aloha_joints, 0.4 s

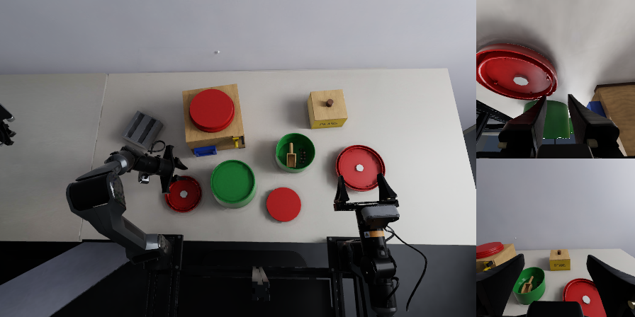R joints 3 1 -1 13 4 -8, 187 -286 257, 100 7 0, 7 -99 -8, 100. L joints 16 107 -42 -42 46 -42, 257 251 50, 1 -50 -86, 100 1 1, 33. Camera -1 1 1031, 30 5 -95, 1 -100 -5
[0.280, 1.859, -0.734, -0.729, 0.802, -0.733, 0.33, 0.053, 0.021, -0.009, 0.234, 0.077, -0.146, 1.00]

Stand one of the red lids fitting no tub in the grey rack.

[0.275, 1.923, -0.704, -0.796, 0.739, -0.650, 0.33, 0.053, 0.021, -0.009, 0.234, 0.077, -0.146, 1.00]
